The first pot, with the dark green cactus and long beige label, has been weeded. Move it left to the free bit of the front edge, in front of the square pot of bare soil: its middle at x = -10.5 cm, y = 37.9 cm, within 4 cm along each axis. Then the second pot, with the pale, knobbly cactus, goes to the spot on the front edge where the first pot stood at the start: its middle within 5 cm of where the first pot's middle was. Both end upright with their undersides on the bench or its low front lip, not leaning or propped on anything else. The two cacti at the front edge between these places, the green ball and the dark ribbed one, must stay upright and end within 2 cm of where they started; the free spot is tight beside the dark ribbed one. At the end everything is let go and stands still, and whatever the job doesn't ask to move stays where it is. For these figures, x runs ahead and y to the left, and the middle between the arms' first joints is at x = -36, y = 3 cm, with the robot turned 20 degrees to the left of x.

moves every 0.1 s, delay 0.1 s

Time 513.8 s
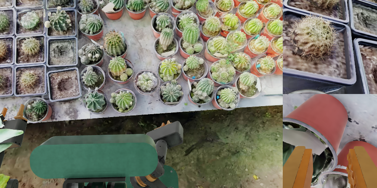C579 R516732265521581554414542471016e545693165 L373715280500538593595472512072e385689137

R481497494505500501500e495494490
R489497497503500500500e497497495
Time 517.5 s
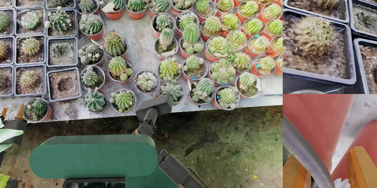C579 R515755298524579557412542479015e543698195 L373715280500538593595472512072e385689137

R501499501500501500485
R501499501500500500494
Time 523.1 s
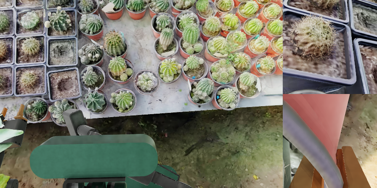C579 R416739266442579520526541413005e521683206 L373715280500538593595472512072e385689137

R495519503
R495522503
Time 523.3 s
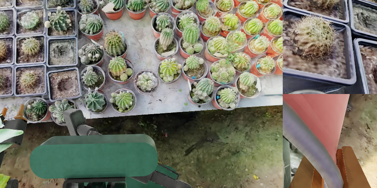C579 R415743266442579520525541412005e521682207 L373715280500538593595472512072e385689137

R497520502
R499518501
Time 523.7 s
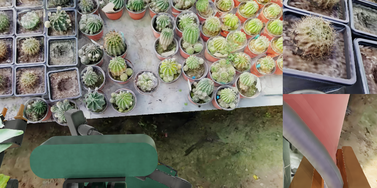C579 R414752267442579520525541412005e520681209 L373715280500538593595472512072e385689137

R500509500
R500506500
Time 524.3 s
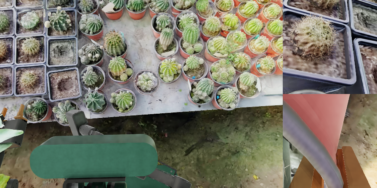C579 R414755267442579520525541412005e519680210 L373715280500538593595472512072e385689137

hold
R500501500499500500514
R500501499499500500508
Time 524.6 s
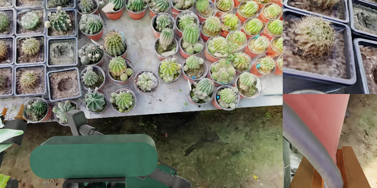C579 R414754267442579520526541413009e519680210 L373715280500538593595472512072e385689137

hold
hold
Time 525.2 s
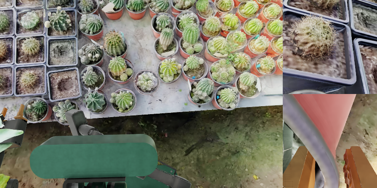C579 R414753267442579520526541413013e520681210 L373715280500538593595472512072e385689137

R513484496
R518478494
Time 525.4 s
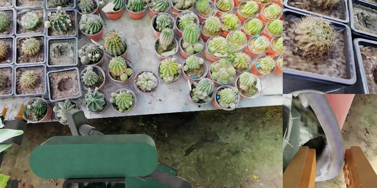C579 R416749266442579520526541413012e522683207 L373715280500538593595472512072e385689137

R528471493
R538469493
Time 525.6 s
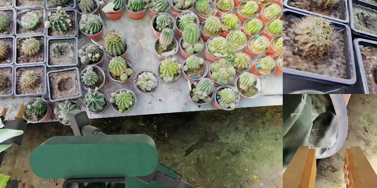C579 R422742265441578520526542413012e526687203 L373715280500538593595472512072e385689137

R547477499502503499500
R554485504504506497500e523516472
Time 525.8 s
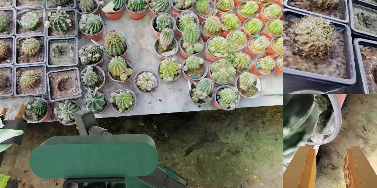C579 R432736266442578523524543413012e531691198 L373715280500538593595472512072e385689137

R562492508505508495500e525514473
R569499511506510493500
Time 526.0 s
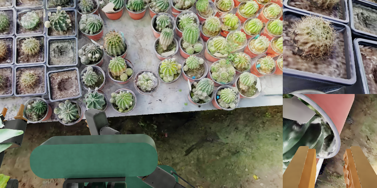C579 R445734268447579529521546414012e537695192 L373715280500538593595472512072e385689137

R570500513507510493500
R568501512506509494500
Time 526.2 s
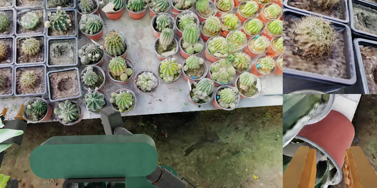C579 R461734271454580537517550415012e544698188 L373715280500538593595472512072e385689137

R567500512506509494500
R565500512505509494500
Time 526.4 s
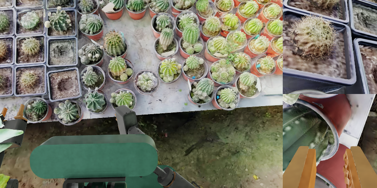C579 R475734274460580545514553416012e550700184 L373715280500538593595472512072e385689137

R563500511505508495500
R562500511505507495500
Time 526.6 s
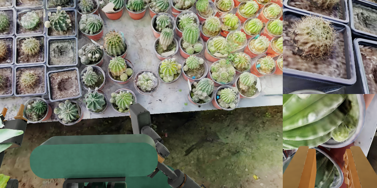C579 R489734277466580550510556418012e557701181 L373715280500538593595472512072e385689137

R559501510504506495500
R557500511504506496500
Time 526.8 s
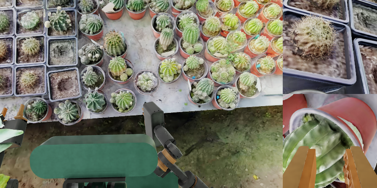C579 R502734280472579554508558419012e563702179 L373715280500538593595472512072e385689137

R548500509503505497500e529504496
R539500506503504497500e525503498
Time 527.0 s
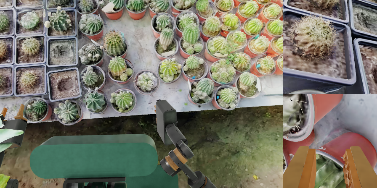C579 R514734282477579557507560420012e569703178 L373715280500538593595472512072e385689137

R527501505502503497500
R516501503
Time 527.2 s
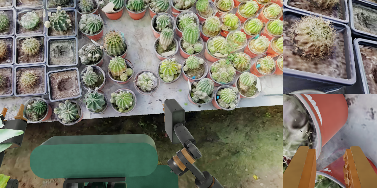C579 R520735283479578559506561421012e573704178 L373715280500538593595472512072e385689137

R507500501
hold
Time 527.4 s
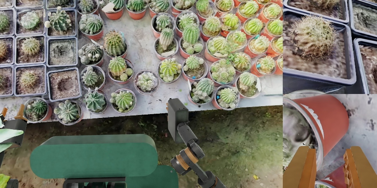C579 R521734284480578559506561421012e574704178 L373715280500538593595472512072e385689137

hold
hold
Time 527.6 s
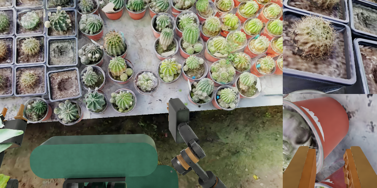C579 R521734284480578559506561421012e574704178 L373715280500538593595472512072e385689137

R496502501500501500505
R492503503501501500505
R484507506500502500500
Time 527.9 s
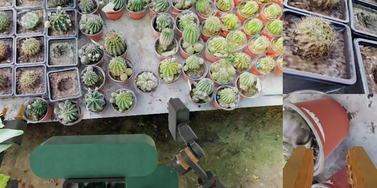C579 R520735284480578560505562422017e572704178 L373715280500538593595472512072e385689137

R477511509
R470513513500502500500
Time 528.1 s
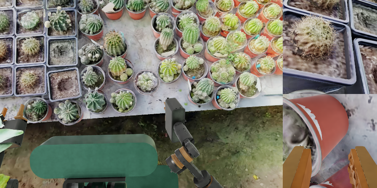C579 R515738285481578559504561421017e569703180 L373715280500538593595472512072e385689137

R466517515501503500500
R472518516
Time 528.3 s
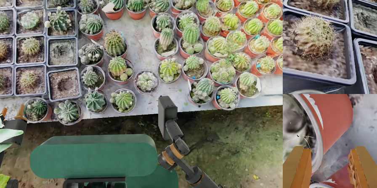C579 R508741289483578561502562421017e564703183 L373715280500538593595472512072e385689137

R482518516500501500500
R491513512
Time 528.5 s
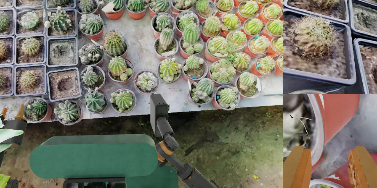C579 R503745292483577561502562422017e561703186 L373715280500538593595472512072e385689137

R498509508
R499504504
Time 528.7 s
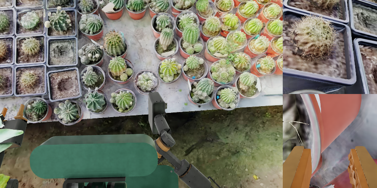C579 R503747294483577561502562422017e560703188 L373715280500538593595472512072e385689137

hold
hold
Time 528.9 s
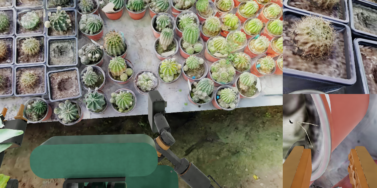C579 R503747294483577561502562422017e560703188 L373715280500538593595472512072e385689137

hold
R499502502
R498505505
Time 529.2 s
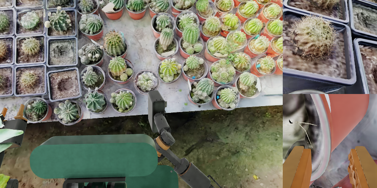C579 R503748294483577561502562422017e560703189 L373715280500538593595472512072e385689137

R496509508499500500500
R495512509
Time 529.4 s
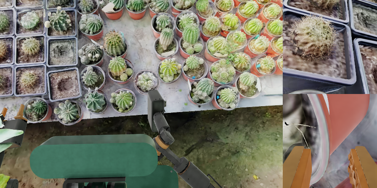C579 R502750296483578560502562421017e560703190 L373715280500538593595472512072e385689137

R496511509
R498510509
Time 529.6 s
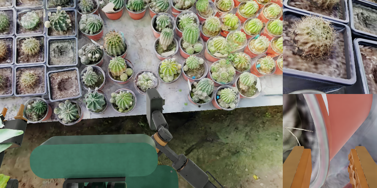C579 R501752298483578560502561421017e559703192 L373715280500538593595472512072e385689137

R499508507
R499507505
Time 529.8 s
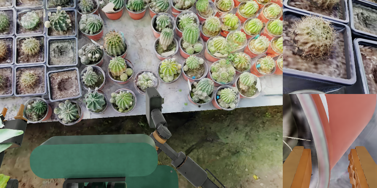C579 R500754300483578560502562421017e559703194 L373715280500538593595472512072e385689137

R499504503
hold
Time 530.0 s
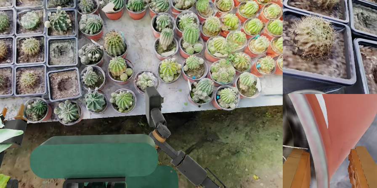C579 R500755300483578560502561421017e559703194 L373715280500538593595472512072e385689137

hold
hold
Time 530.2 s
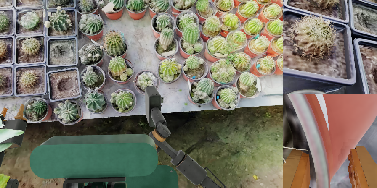C579 R500755300483578560502561421017e559703195 L373715280500538593595472512072e385689137

R501499501500500500483
R500498502500500500483
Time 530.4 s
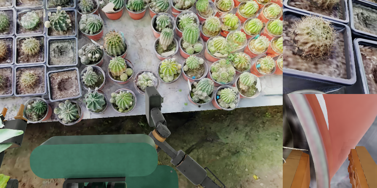C579 R500755300483578560501562421010e559703195 L373715280500538593595472512072e385689137

R499499501500500500491
R500500500500500500491
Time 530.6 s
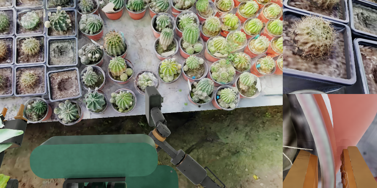C579 R500755300483578560501561421010e559703195 L373715280500538593595472512072e385689137

R500500500500500500491
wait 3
R500496500
R500492501
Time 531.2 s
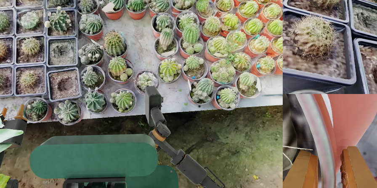C579 R500755300483578560501561421010e559703195 L373715280500538593595472512072e385689137

R496485502
R493478503
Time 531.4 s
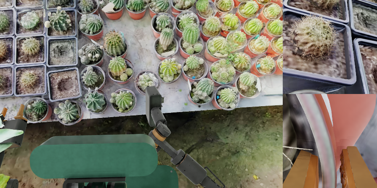C579 R501753300484579559501560420009e558703195 L373715280500538593595472512072e385689137

R494482503
R496489502
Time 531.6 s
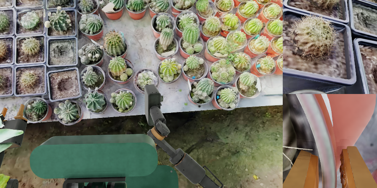C579 R499749301484579559501560420009e556703196 L373715280500538593595472512072e385689137

R498495501
R499498501
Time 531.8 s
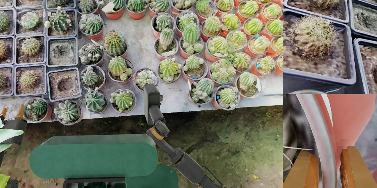C579 R499747301484579559501560420009e556702196 L373715280500538593595472512072e385689137

R499499500
hold
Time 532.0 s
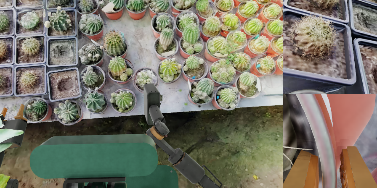C579 R498747301484579559501560420009e556702196 L373715280500538593595472512072e385689137

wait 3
R502500496
R505499492
R510500482
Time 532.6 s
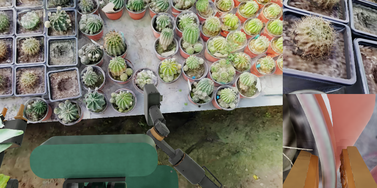C579 R499747300484579559501560420009e557703194 L373715280500538593595472512072e385689137

R513499474
R521501469
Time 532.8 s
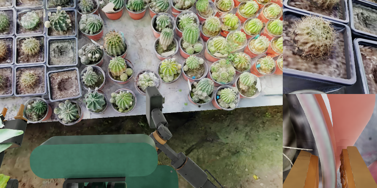C579 R502746295484578560501561421009e559703189 L373715280500538593595472512072e385689137

R527501468
R532503475
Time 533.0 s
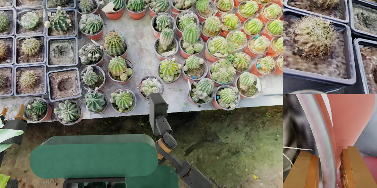C579 R508746288484579559501560420009e564703183 L373715280500538593595472512072e385689137

R536504482
R535504488
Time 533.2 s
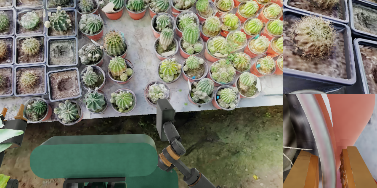C579 R515747284483579559501560420009e569703177 L373715280500538593595472512072e385689137

R533506491
R522511495
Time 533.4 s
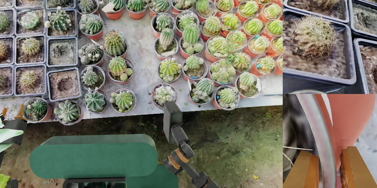C579 R522748282483579559501560420009e575703175 L373715280500538593595472512072e385689137

R512517497
R505515498
